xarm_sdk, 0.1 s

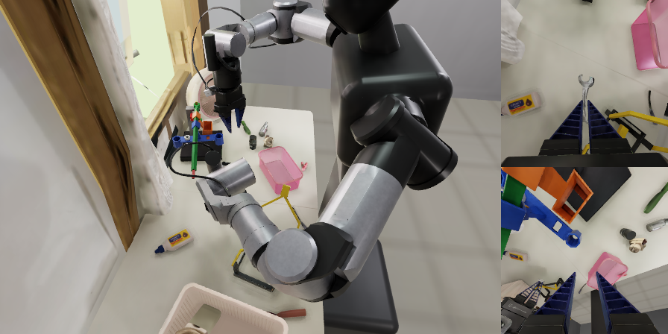R 363 -154 207, -4 10 -99, -56 -83 -7, 41. L 339 115 102, 9 -45 -89, -91 -40 11, 11. Camera 215 637 828, 8 -70 -71, -99 -12 1
right.set_servo_cartesian([363.0, -153.9, 207.3, -176.3, 5.2, -33.5])
right.set_gripper_position(336)
left.set_servo_cartesian([338.6, 115.0, 101.9, 173.1, -26.8, -63.2])
left.set_gripper_position(92)

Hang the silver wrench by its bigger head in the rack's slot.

right.set_servo_cartesian([358.2, -123.4, 215.5, -178.6, 9.2, -39.2])
right.set_gripper_position(389)
left.set_servo_cartesian([327.6, 86.7, 116.1, 169.4, -33.1, -59.3])
left.set_gripper_position(0)
